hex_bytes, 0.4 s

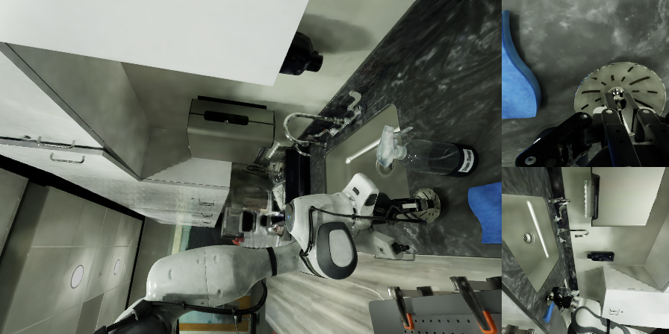R -434 514 293, 8 99 13, -90 2 44, 15. Camera 555, -77 14 62, 18 98 0

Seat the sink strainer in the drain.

71BAA67C17CC7F26F3FF7
